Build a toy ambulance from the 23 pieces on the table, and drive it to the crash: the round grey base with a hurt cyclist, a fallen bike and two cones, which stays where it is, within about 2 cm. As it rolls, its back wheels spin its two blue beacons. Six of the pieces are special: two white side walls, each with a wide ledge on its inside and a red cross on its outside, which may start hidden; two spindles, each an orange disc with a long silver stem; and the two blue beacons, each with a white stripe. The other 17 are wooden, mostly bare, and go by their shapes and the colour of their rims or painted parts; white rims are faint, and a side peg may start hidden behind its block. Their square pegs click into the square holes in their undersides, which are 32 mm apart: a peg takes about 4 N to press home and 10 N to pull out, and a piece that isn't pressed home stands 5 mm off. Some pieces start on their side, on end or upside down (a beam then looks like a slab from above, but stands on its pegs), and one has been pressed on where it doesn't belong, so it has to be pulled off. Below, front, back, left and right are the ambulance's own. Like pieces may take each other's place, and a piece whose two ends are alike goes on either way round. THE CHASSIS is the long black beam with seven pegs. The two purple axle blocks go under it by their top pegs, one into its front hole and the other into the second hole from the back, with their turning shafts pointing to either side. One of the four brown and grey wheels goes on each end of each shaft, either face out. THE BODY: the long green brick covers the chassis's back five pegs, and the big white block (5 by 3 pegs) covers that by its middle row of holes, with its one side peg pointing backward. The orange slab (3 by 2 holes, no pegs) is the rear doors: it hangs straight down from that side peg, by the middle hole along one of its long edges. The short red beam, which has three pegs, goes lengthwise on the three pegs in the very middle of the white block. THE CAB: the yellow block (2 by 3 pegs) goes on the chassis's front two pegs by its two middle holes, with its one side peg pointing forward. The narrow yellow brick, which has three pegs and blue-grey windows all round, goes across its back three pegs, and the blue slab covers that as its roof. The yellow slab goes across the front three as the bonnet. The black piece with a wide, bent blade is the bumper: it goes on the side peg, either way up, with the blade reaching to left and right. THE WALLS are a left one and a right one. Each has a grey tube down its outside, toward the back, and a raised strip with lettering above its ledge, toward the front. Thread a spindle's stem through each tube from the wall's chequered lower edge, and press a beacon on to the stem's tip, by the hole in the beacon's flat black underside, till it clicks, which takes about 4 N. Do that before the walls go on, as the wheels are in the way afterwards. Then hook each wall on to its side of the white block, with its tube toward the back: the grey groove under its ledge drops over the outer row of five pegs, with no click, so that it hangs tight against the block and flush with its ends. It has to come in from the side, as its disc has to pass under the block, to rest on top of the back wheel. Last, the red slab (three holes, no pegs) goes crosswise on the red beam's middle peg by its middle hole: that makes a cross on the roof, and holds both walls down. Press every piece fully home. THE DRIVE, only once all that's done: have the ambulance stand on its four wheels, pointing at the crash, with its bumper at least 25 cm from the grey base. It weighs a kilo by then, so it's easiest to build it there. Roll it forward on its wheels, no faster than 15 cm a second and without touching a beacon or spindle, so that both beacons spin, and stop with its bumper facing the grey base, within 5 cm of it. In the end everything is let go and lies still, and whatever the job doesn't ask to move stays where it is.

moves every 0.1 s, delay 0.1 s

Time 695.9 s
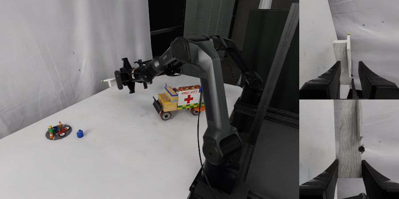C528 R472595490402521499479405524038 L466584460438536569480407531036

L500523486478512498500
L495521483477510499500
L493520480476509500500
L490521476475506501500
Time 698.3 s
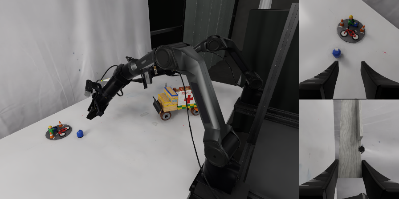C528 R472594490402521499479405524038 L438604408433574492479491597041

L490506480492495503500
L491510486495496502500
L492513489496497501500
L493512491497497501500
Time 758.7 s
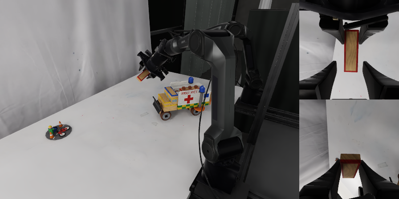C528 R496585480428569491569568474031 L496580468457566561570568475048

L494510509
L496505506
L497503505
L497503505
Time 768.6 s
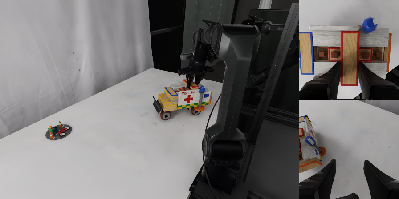C528 R580569491428568509511499599049 L551586443494597523596500528031

L500507504
L500505503
L500505502
L500505502
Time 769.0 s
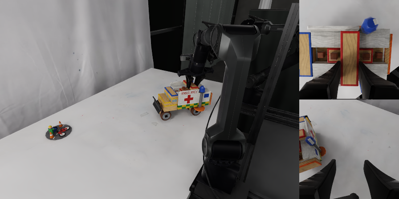C528 R580569491428568509511499599049 L551587444494597525596499528031

L500505502
L500504501
L500504501
hold
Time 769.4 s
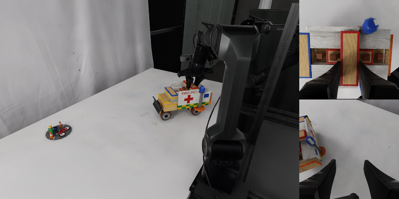C528 R580569491428568509511499599049 L551588444494597524596499528031

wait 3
L499506499499500501490
L498512497
L499515495497500501490
L500517492495500500490
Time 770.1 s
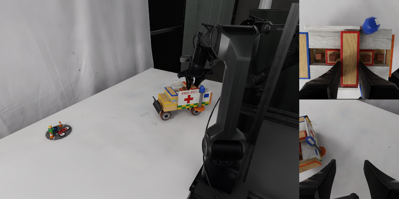C528 R580569491428568509511499599049 L551589444494597525596499529031

L500516490494500500490
L500519488492500500490
L499519488492500500490
L499519488493500500490
L499518488493500500490
L499519488492500500490
L499519488492500500490
L499518488492500500490
L499512493495500500490
L498506497498500501490
L498502499499500501490
L498499501501500501490
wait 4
L499500501500500500514
hold
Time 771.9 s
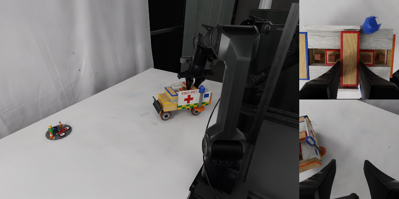C528 R580569491428568509511499599049 L551589444493597525596499529031

hold
L499500501500500500493
L499500501500500500493
L500499501500500500495
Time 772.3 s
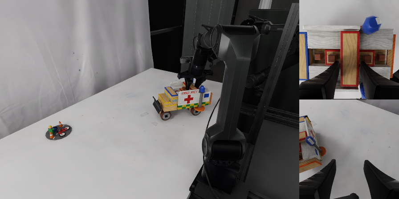C528 R580569491428568509511499599049 L551590444493597525596499529035

L500499500
hold
hold
R498509490498497497460 L501486498
R497518480496495494460 L502473496
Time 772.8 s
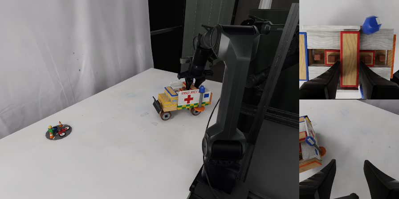C528 R580570491428569508511499599035 L551589445493597525596499529034

R497527472495493490465 L494466491
R499532472497493488484 L486464485501500499500
R500529476498494489500 L483469484
R502528477500493490500 L476476480502500497500
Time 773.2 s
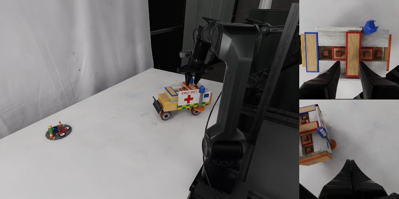C528 R580578479435576497500504600000 L548580442493597525596500529034

R504528476501493490500 L473482476503500495500
R504529475502492490500 L469486472504500494500
R505530475503492490500 L469489469505500495500
R506529475503491491500 L471489470506500496500
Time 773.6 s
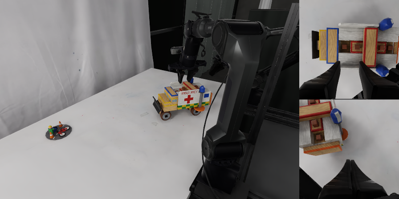C528 R582587470445583491490505599000 L537576434497596527595494531034

R506529476503491491500 L472488471508500497500
R507528476505490492500 L473488470509499498500
R507528477506490493500 L474488469510499498500
R507527478506490494500 L475488469511499499500
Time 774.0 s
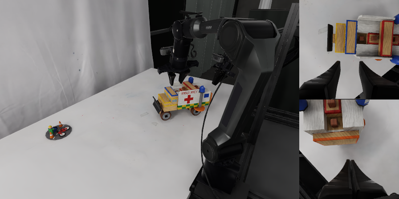C528 R585595461454588487480504598000 L529574424499595533594490532034

R496525484505493496500 L476488468512499500500
R485523489504496498500 L477489467513498502500
R477521492503498501500 L478489466513498503500
R482513496 L480489465514497505500
